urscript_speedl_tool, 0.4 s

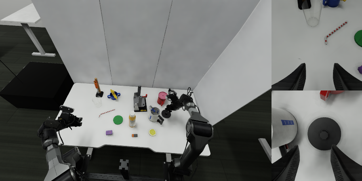R 289 821 490, -22 95 24, 91 11 40, 42. L -345 721 351, 19 77 61, 96 -2 -27, 37. Camera 938, 3 77 63, 100 -3 0

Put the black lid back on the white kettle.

speedl(in_tool([-0.017, 0.021, 0.083, 0.01, -0.09, -0.44]), a=5) # right
rq_move(149) # right
speedl(in_tool([0.000, 0.000, 0.000, 0.00, 0.00, 0.00]), a=5) # left
rq_move(160) # left
